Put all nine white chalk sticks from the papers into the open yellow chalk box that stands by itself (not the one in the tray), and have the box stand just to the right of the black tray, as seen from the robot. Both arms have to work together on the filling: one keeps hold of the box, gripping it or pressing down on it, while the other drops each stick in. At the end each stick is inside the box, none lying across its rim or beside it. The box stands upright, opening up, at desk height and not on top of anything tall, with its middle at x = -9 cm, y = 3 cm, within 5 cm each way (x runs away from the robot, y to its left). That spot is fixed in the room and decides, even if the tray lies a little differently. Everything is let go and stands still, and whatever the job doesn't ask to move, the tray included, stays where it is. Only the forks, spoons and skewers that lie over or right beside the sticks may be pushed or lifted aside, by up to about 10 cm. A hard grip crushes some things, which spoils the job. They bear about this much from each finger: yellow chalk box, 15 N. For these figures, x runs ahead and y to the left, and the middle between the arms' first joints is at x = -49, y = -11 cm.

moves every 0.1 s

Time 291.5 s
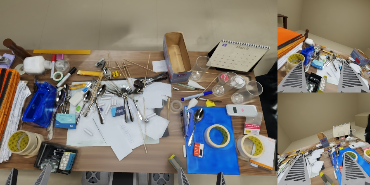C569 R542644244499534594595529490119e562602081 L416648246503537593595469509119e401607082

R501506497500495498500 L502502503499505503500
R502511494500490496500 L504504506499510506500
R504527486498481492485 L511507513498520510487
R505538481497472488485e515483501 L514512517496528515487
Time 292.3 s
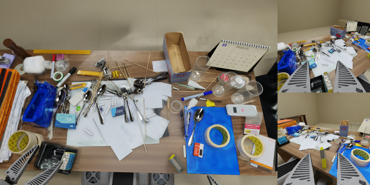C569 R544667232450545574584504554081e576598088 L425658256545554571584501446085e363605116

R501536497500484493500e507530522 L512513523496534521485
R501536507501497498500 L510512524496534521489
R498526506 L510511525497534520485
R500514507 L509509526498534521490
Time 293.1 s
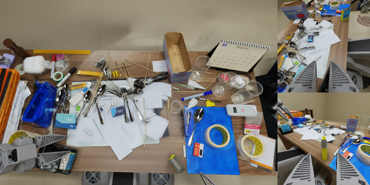C569 R544681233446547570579500561079e576609094 L431674264554581523521514403041e351582171

L523498550497558532485e549491646
L524499551496566537489e571450663
L518502550497568541488e588422665
L504504550499569545493e607407659
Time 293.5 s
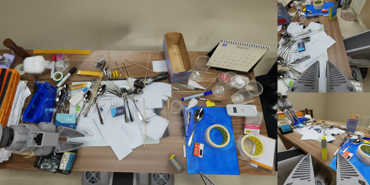C569 R544681233446547570579500561079e576609094 L445679269555584502489509401021e359588194

L487516548502560544500e602411635
L469526547505549542500e595421609
Re495505499 L456521546508536536500e580429579
Re495505499 L454512543508524528500e560444551
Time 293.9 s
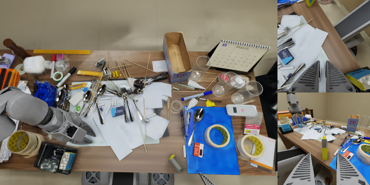C569 R544681233446547570579500561079e575610094 L445692272527595484450499414020e378577220

L466496538508513517500e537462527
L496483528506504504500
L502494507
hold
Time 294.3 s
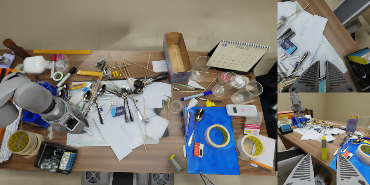C569 R544681233446547570579500561079e575611094 L441690281517598488444500417020e386568226

hold
hold
R496507506500499500500 L501505497
R493513512500498500500 L503510495
R488517519500497500483 L504514495500501500500
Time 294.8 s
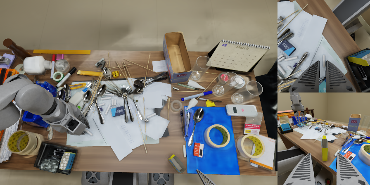C569 R542685236444547569578501563074e576614098 L441692280518598488443500418020e387569226

R485518524500498500483 L503516495e507499504
R486515524500499499481 L503515496e508497504
R488511521501500499489 L505507503
R490508515501500500495 L504506502
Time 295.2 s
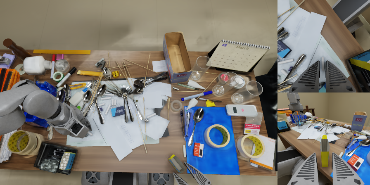C569 R536691244444547568577500564049e577620105 L442697278517598488443500418020e389569227

R493506511 L503508499
R497504506 L502506499
R499502502 L501503500e503497502
Le503496501
